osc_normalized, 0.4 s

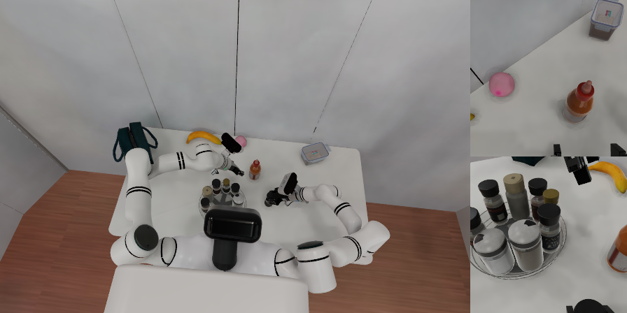R 356 -167 97, 23 56 -80, 93 -38 0, 38. L 436 1 188, 36 -32 -88, -68 -73 -1, 63. Camera -153 -22 1312, 50 3 -87, 9 -100 2

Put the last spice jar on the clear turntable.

[0.000, 0.001, 0.353, 0.001, 0.004, -0.010, 1.00, 0.208, -0.283, 0.038, -0.053, -0.044, -0.127, -0.99]
